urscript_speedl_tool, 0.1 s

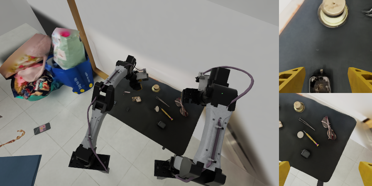R 277 606 351, 4 88 48, 100 1 -10, 94. L 26 880 618, 55 83 5, 5 3 -100, 57. Camera 930, 2 85 53, 100 -2 0

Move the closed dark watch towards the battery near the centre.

speedl(in_tool([0.000, 0.000, 0.000, 0.00, 0.00, 0.00]), a=5) # right
rq_move(0) # right
speedl(in_tool([-0.030, -0.018, -0.024, 0.00, 0.17, -0.02]), a=5) # left
rq_move(100) # left
